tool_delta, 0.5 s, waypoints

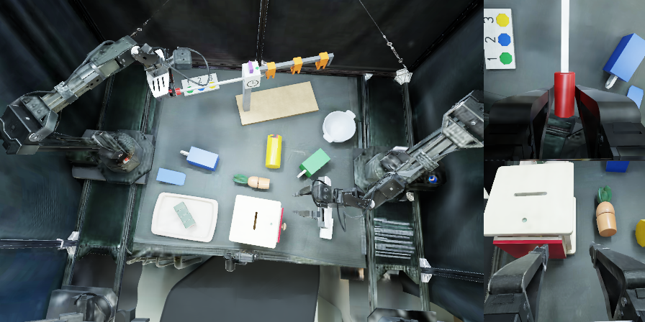R 172 908 118, -84 54 5, 11 8 99, 45. L -214 818 460, 29 96 -1, 22 -8 -97, 19. Camera 1054, 0 96 27, 100 0 0

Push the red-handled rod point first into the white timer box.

R444434520488476497499 L500500499500500500481
